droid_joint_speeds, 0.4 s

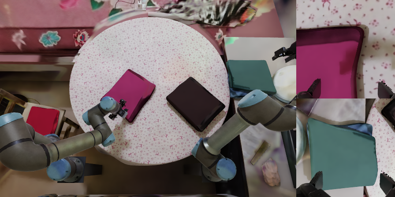R joints 46 -55 38 -67 -83 -43, 616 -811 351, 0 18 -98, 0 98 18, 88. L joints 32 -86 130 -144 -86 -112, 373 159 75, 15 -10 -98, -81 56 -18, 88. Camera -2 0 1355, 34 -2 -94, 0 -100 2

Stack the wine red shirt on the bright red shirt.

[0.00, 0.00, 0.00, 0.00, 0.00, 0.00, 0.00, -0.01, 0.09, 0.03, -0.13, 0.00, 0.00, 0.00]
